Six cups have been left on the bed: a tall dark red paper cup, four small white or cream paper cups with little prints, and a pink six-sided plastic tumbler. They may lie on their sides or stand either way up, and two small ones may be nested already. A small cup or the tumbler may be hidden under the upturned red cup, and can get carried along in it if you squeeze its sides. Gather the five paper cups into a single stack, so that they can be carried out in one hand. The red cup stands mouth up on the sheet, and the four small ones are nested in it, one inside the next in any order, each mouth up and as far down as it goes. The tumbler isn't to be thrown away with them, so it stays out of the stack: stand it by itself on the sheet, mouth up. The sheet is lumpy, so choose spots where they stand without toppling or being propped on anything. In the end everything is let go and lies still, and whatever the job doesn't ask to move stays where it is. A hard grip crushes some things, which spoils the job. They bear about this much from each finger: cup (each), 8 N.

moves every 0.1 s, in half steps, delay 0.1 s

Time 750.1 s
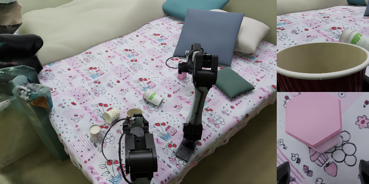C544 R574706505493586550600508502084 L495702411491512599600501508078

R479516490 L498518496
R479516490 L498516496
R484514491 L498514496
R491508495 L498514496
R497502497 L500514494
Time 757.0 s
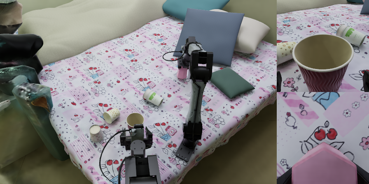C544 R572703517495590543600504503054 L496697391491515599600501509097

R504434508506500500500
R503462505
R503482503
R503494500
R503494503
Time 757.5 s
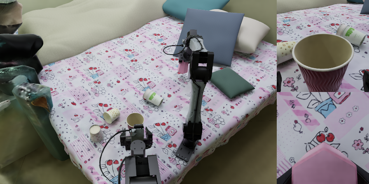C544 R572695518496590544600504503054 L496698391491515598600501509097

R503494503
R503494503
R502496501
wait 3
R471490497502500510500 L500482494505498491495
R441482492504500519500 L498466490511498483495
R440480491503502521500 L499460489514498483500
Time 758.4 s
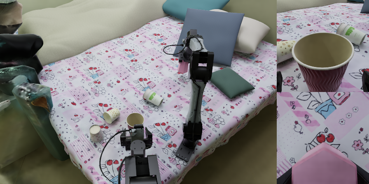C544 R571695518494589545600506502054 L496697391491515598600499509093

R419474484502502528500 L496448489518498479500
R413466476500502531500 L496446489519496474500
R402460470502502535500 L493440489523496470500
R424468472500502528500 L492452491518496476500
R423470467498502530500 L488454495518496476500
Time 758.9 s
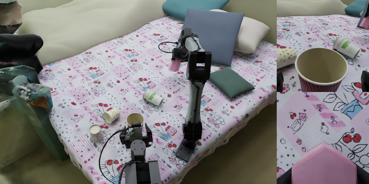C544 R556690517481586546598521502054 L496689390491507599599486509093

R420470464496504533500 L484450500519496474500
R409466459493502536500 L482440503523496470500
R425468468497500529500 L486440504521496476500
R426470461494500529500 L484432513523496475500
R424470454491502532500 L480424520526496472500
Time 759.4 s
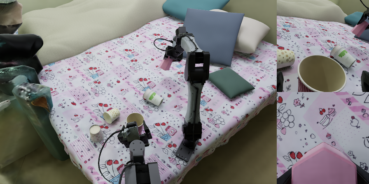C544 R543686514468583545593536500054 L494686391490502599595472511093

R412466449489500535500 L478422523526496469500
R428470458491500529500 L483434517523498475500
R431468455491500529500 L480438520522498474500
R429470448487500531500 L477440525520498473500
R416466442486498535500 L473436532523498470500
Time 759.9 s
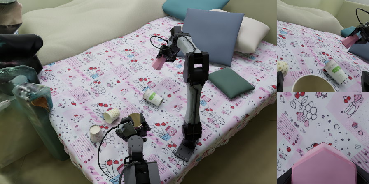C544 R531681508455579541586551496054 L491676395487493599590457509093

R433470452490498528500 L479454524518498476500
R435468447487498528500 L481458526516500475500
R434468442483498530500 L477452530519500471500
R423464433480496533500 L472442536521500468500
R440470444484496525500 L478456526518500476500
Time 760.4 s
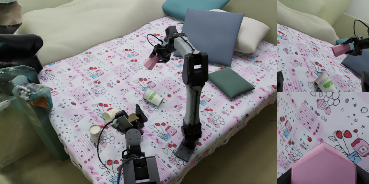C544 R518675501442574535577564493054 L487670401485487598582442505093

R444470439482496527500 L478458526518500473500
R443470434480496527500 L476458532519500471500
R433466425477494530500 L472452539521500468500
R428460418474494531500 L469454539521502466500
R430458415473492532500 L469456539523502464500
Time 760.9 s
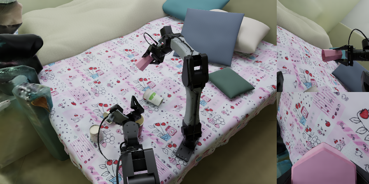C544 R507670492431567526566574487054 L484666408483482597571430499093

R436460417471492531500 L471456538521502466500
R440460416470492530500 L472460539520504464500
R441462411468490528500 L472462539521504463500
R446462412468490525500 L471468538520504464500
R450462408468490525500 L473472538520504464500
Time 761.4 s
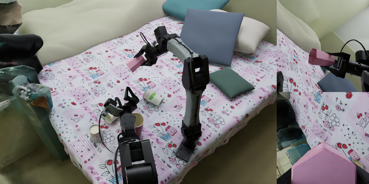C544 R495663479420558513555580477054 L480661417481476595555417490093

R454462406465488526500 L475470536521506463500
R460464408465488523500 L476470535521506466500
R463464411465488520500 L479472532521506466500
R469468413466488518500 L480476527520506467500
R473472420469488515500 L482478524519504471500
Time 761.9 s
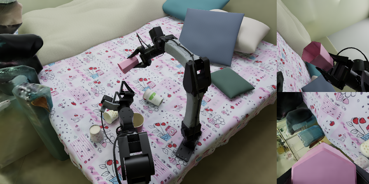C544 R487656466413549498547581465054 L477660424479472594536409481093

R480478428473488514500 L485478521516504475500
R487484444478490510500 L487478512513502482500
R490488450482492509500 L489478509513502485500
R492490454484492507500 L491480511512502486500
R493488452485492508500 L491482511510502488500
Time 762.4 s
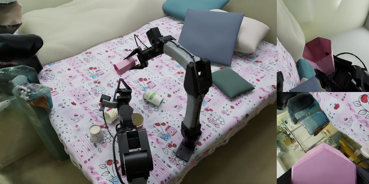C544 R484653459411544490544579458054 L476659427478470593526406476093

R495488456486492507500 L492482509510502488500
R496490458486492507500 L494480508511502491500
R495490459488492505500 L495482509511502491500
R495492456488492505500 L495482509511502491500
R497494461490492505500 L495482506509502492500
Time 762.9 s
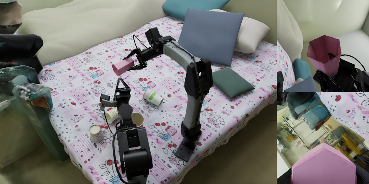C544 R482651455410542486543578455054 L475660429477470593520406474093

R500496466490494505500 L496480505510502495500
R502498473493494505500 L496480502508500496500
R501500474495494503500 L496480502508500496500
R502498476495494503500 L496482502507500498500
R502500476496496502500 L496482502507500498500
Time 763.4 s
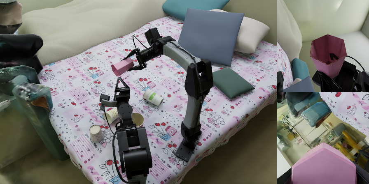C544 R482650454410540484543577453054 L475659429477469592518406473093

R501498480 L497486500506500500500
R500498487 L497492500
R500500494 L497498500
hold
hold
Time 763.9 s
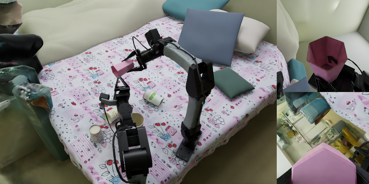C544 R482650451410539482543577453054 L475658430477467592518406470093

hold
hold
L496486520504498495500
L492476538506496492500
L496482533506496492500
L497492531502498494500
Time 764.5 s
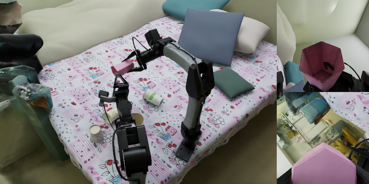C544 R482650451410539482543577453054 L473653433475463589517407466093

L497498531
L499494533
L502494525
L503496521
L504500519
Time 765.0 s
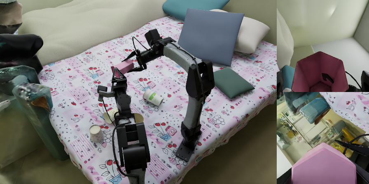C544 R482650451410539482543577453054 L471651439473463589516407466093

L506504521
L506504521
L504502519
L504502519
L507502514
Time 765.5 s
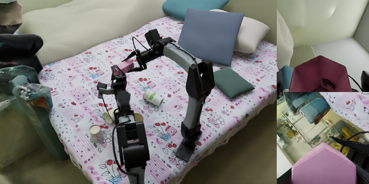C544 R482650451410539482543577453054 L470650442473463589516407466093

L508506509
L508508506
L508510506
L508510506
L508510506
L507506504
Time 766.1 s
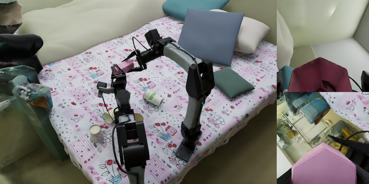C544 R482650451410539482543577453054 L470650443473464589515407467093

L506502502
L504500501
hold
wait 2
L503500500500502500467
L503500500500502500467
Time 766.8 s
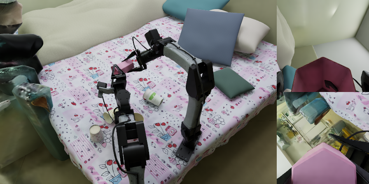C544 R482650451410540482543577453054 L470651443473464589515407467076

L503500500500502500484
hold
hold
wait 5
R501498498500498503540
R501498498500498503540
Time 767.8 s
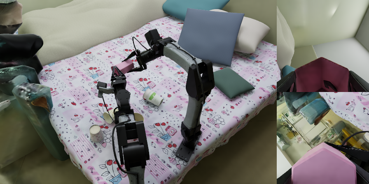C544 R482650451410540483543577453073 L471651443474464589515407467062

R500500500499500502524
R500502500500500500505
hold
hold
hold
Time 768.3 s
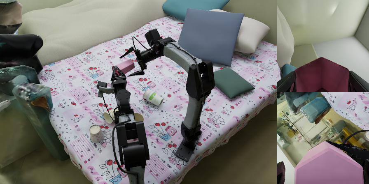C544 R482650451410539482542578453097 L471651443474464590515407467062

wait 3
R526490506
R552480513
R563468524509500502500 L500510484496496505500
R560456538519498508500 L503522471492494509500
R538492551526490501500 L501518477487492518500
R523530569529484493500 L498490487488492527500
